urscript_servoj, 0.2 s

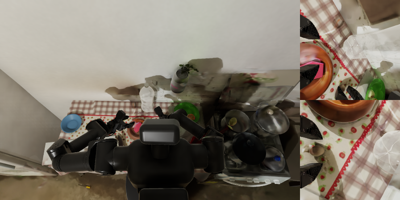R joints -27 -23 53 -91 -67 61 -38, 380 -41 20, 29 18 -94, 51 -86 0, 51. L joints -7 67 -45 -115 46 20 -1, 382 187 120, 51 -51 -69, -71 -70 0, 55. Camera -155 39 1399, 49 -1 -87, -2 -100 -1
servoj([-0.4724, -0.4090, 0.9312, -1.5912, -1.1665, 1.0598, -0.6570]) # right
rq_move(132) # right
servoj([-0.1254, 1.1674, -0.7928, -2.0023, 0.8074, 0.3574, -0.0105]) # left
rq_move(123) # left

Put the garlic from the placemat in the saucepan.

servoj([-0.4772, -0.3985, 0.9430, -1.5650, -1.1493, 1.0450, -0.6388]) # right
rq_move(144) # right
rq_move(122) # left
